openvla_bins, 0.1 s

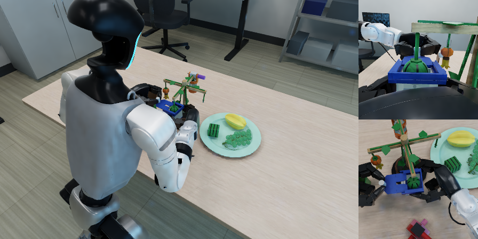R -21 -30 885, -80 -41 43, 59 -58 56, 47, tips -36 55 135, -38 110 127, -59 42 53. L -81 -75 898, 82 35 -45, 57 -57 60, 12, tips 23 74 117, 24 95 119, 54 44 49. Camera 694, 0 -73 -68

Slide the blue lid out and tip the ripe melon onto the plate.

128 126 127 128 128 128 0 128 128 128 128 128 128 128 128 128 128 126 126 128 128 128 0 128 128 128 128 128 128 128 128 128
